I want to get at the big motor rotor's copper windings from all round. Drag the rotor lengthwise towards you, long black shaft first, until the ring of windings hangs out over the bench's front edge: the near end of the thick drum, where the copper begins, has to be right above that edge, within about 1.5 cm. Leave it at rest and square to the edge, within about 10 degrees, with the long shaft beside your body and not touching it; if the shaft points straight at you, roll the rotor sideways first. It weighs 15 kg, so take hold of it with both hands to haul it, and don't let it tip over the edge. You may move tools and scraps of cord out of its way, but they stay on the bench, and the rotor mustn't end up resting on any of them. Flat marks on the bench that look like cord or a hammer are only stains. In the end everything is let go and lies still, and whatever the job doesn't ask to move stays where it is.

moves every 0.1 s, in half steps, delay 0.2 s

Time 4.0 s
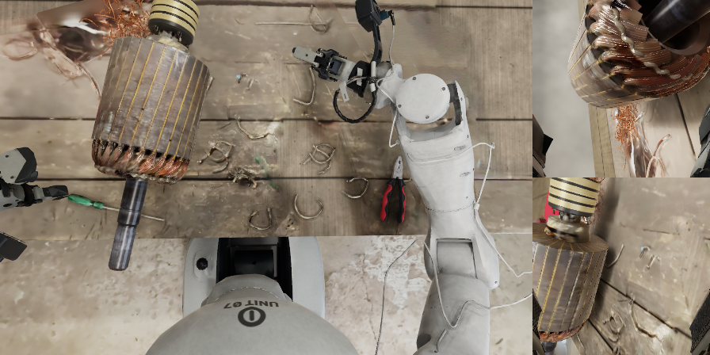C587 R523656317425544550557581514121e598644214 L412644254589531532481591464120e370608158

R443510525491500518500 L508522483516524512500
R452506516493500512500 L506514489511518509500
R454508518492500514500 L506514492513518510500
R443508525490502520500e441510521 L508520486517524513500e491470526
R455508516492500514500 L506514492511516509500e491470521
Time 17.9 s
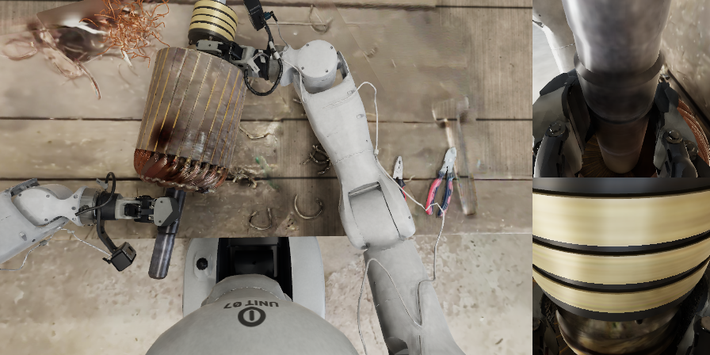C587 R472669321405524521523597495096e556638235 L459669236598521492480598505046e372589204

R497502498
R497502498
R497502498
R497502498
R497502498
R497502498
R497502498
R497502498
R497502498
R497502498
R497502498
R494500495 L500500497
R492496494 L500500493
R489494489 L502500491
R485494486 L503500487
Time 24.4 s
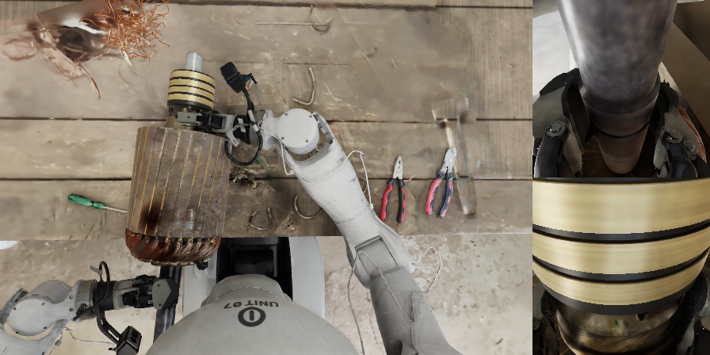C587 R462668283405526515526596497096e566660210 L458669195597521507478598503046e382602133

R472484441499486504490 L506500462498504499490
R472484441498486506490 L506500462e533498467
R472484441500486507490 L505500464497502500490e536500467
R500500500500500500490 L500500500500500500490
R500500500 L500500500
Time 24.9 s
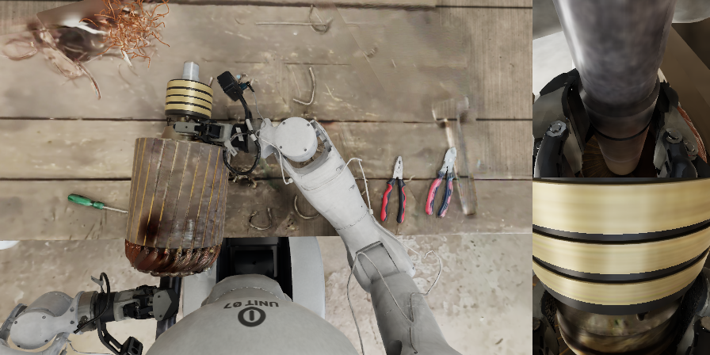C587 R461668279405527514527596497096e567661208 L459669190597521508479598503046e388603125

R500498507 L501500508
R500498507 L500500510
R498498506 L501500508
R498498506 L500500507e491494508
R498498506 L500500507e491494508
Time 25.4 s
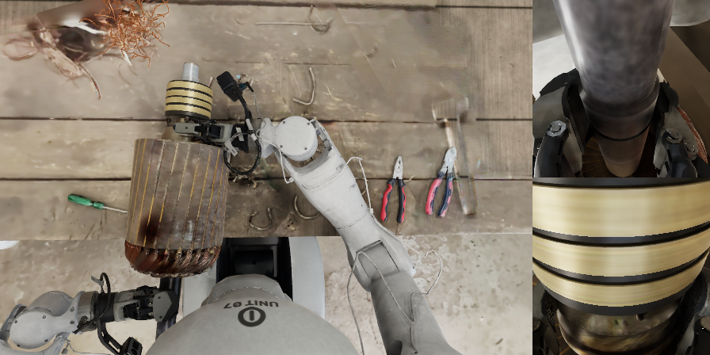C587 R461668278404527512526596497095e567661208 L459669189598521506479598503046e390604124

R498498506 L500500507
R498498506 L500500507
R498498506 L500500507
R496494499 L499500504
R492492494 L500502500
R490492487500498500490 L501502496499500502490
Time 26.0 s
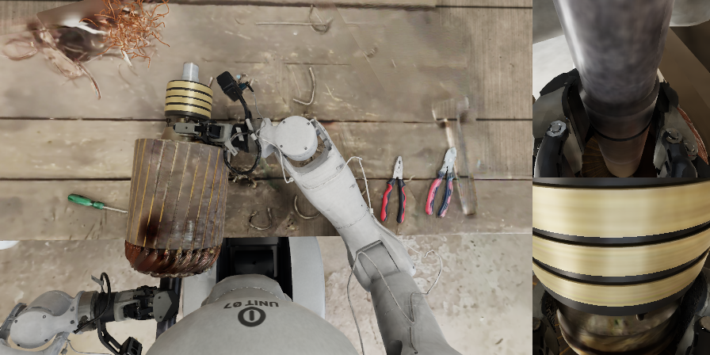C587 R461668278404527512526596497095e567661208 L459669189598521506479598503046e389604125

R488490483 L502502494e513508490
R485488476 L502502491e515508487
R483486472500492503490 L501502488498504499490
R481484465499490504490 L501502483
R477482457499488504490 L501502478
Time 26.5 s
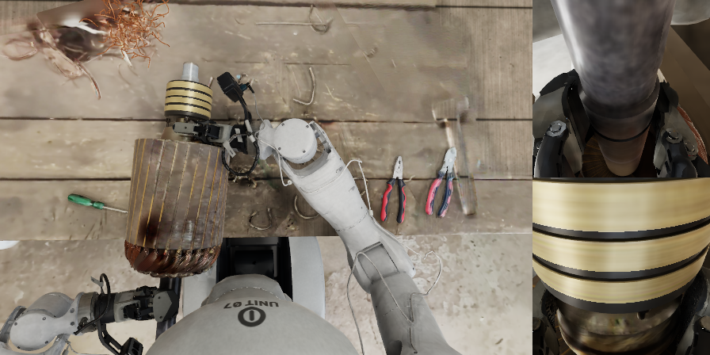C587 R461668279405528515528596496095e567661207 L459669189597521508479598504046e391604123

R478482456499488504490 L503502477
R478482456499488504490 L504502475
R477482455498488506490 L503502472496504502490
R475482453498488506490 L505502471496506502490
R475482453498488506490 L503502472496506499490e511498489
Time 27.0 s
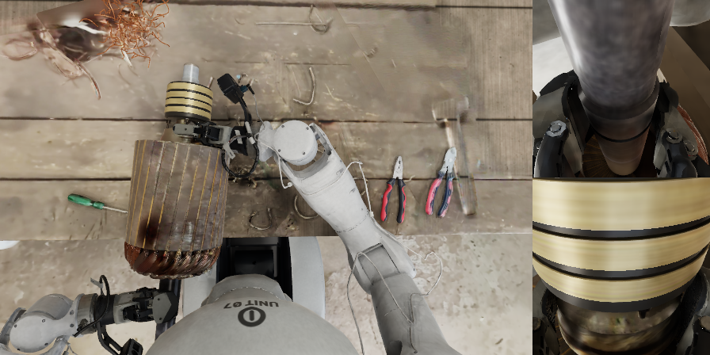C587 R461668278405529515529596496095e568661207 L459669188597521508479598504046e391604123

R477482455498488506490 L502502474e513500490
R481486465500488507490 L502502481
R484490475500488507490 L501502488
R485490476498490506490 L503502490
R486492482499492504490 L502502491
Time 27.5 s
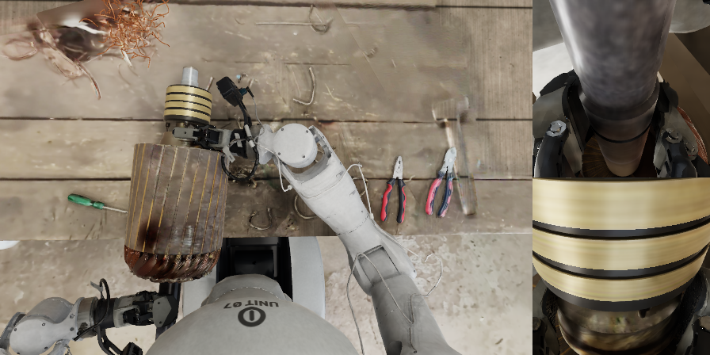C587 R461668276405529514529596497094e568661206 L459669187598521507479598504046e393604121

R488492486499492504490 L502502494
R491494488499492504490 L502500497
R492496494499494504490 L501500498
R492498497 L500500500
R494498498 L500500503
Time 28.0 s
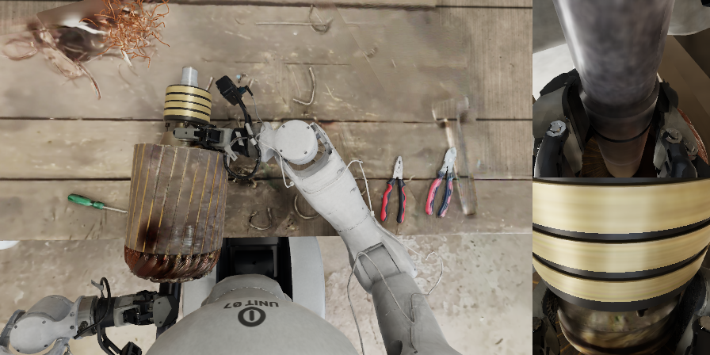C587 R461668276404527511527596497094e568661207 L459669186598521506479598503046e393604122

R494498498
R494498498
R494498498
R494498498
R494498498
R494498498
R494498498
R494498498
R494498498
R494498498
R494498498
R494498498
R494498498
R496498502500500500527 L501500506500498500540
R498498506502500501527 L501500508500498500540
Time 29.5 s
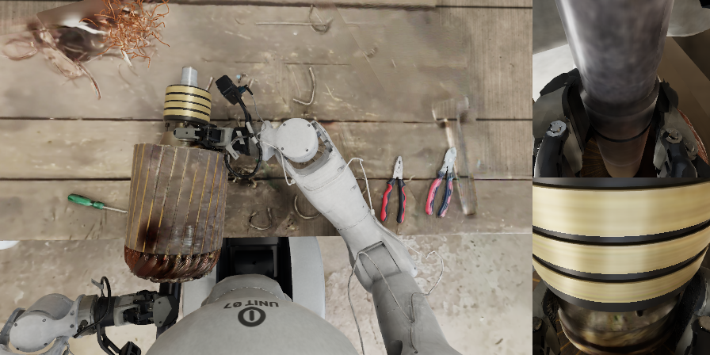C587 R461668276404526509526596497094e568661207 L459669186598521504479598503046e392605122

R516494515503506500520 L480496507499500502536
R534494521503510500505 L458492506499500502516
R549490528503514500500 L438494503499500502519
R554490531503516500500 L433492502499500502515
R551488529506516499500 L436494501498500503508
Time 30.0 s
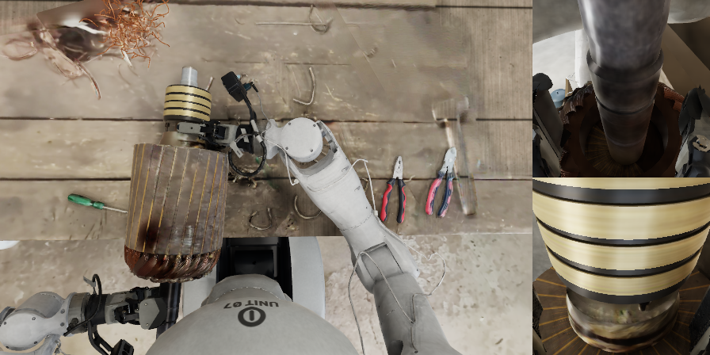C587 R464667279404526514526597498119e570661207 L454667188598520505480598504094e390603124

R532494517503510500500 L459498501
R526496512501508498500 L467498500499500502514
R529496515501508498500 L467496500499500502515
R528496516503508500500 L466498502498500503509
R523498513502506501500 L472498501
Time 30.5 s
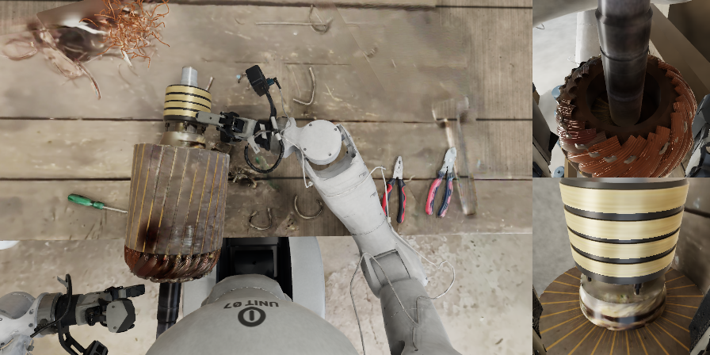C587 R474664284407526525526597498119e574661204 L442664189598520505479598504114e387599126

R518498509502506501500 L478500499
R516498509 L483500499
R512498507501504498500 L486500499
R512498507 L486500499
R512498507 L486500499
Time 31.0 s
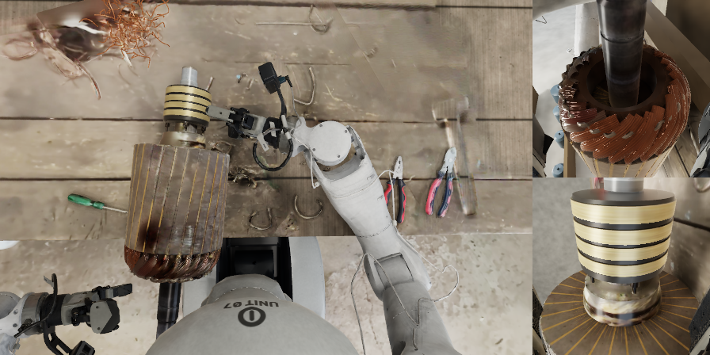C587 R478663286408525530526597498119e576662202 L437663190598521505479598504119e385598128

R512500507500504500500 L486500499
R511498506 L488500499
R506500502 L494500498
R504502501 L497502498
hold
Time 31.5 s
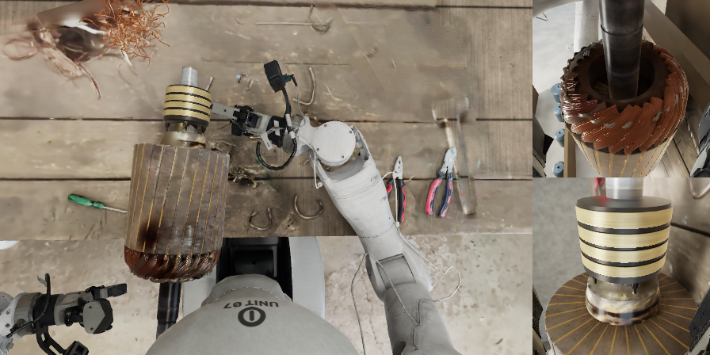C587 R480663288408525532526597498119e577662201 L434663190598521505478598504119e385597128

hold
hold
hold
hold
hold
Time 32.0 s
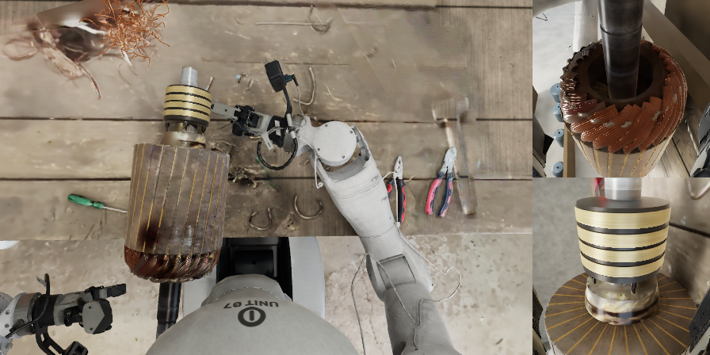C587 R481663288409525532526597498119e577662201 L434663190598522505478598503119e385597128

hold
hold
hold
hold
hold
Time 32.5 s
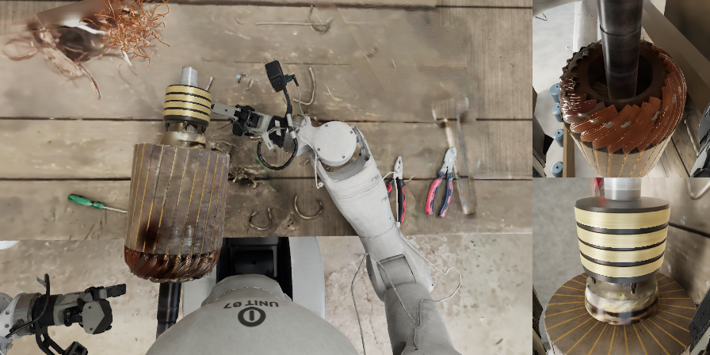C587 R481663288409525532526597498119e577662201 L434663190598522505478598503119e385597128

hold
hold
hold
